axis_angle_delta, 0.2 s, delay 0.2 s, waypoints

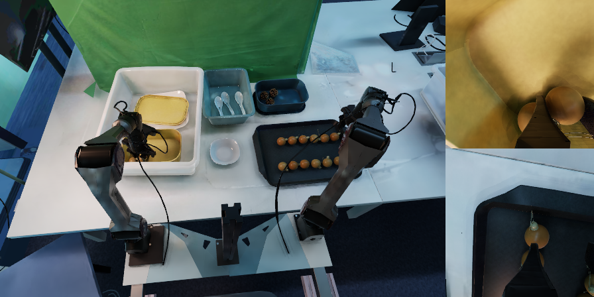R 335 -526 88, 6 -4 -100, -98 -20 -5, 52. L 304 318 37, -13 11 -99, -48 -87 -3, 36. Camera -179 15 893, 51 -3 -86, -7 -100 -1

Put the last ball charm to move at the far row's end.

right position: 0.0 0.0 0.0; rotation: -0.97 0.20 -0.14 0.2; gripper: 5.2
left position: 1.8 -3.1 10.0; rotation: -0.35 -0.81 -0.47 17.0; gripper: 2.5
